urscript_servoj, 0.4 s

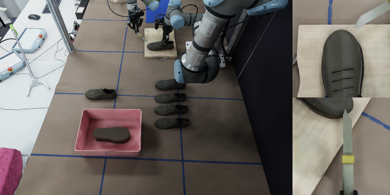R joints 43 -57 82 -71 131 -61, 506 -182 58, -14 22 -97, 84 54 0, 18. L joints -13 -139 -92 -85 -89 -84, 300 -42 66, 16 1 -99, 4 -100 0, 46. Camera 382 1123 1031, 2 -57 -82, -100 -3 -1
servoj([0.7512, -0.9888, 1.4235, -1.2349, 2.2910, -1.0662]) # right
rq_move(204) # right
servoj([-0.2199, -2.4286, -1.6049, -1.4914, -1.5482, -1.4641]) # left
rq_move(122) # left

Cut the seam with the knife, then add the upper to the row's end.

servoj([0.7888, -1.0278, 1.4814, -1.2766, 2.3164, -1.1015]) # right
rq_move(254) # right
servoj([-0.2221, -2.4314, -1.6239, -1.4700, -1.5499, -1.4627]) # left
rq_move(238) # left
